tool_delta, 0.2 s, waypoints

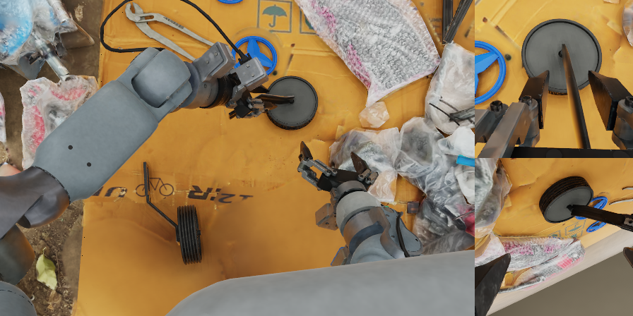R 162 1033 292, -16 60 78, -93 -36 8, 101. L 61 1078 403, 61 77 19, 42 -11 -90, 35. Camera 1170, 0 97 26, 100 0 0

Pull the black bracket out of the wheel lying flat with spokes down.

R500500500500500500500 L499500504500500500499
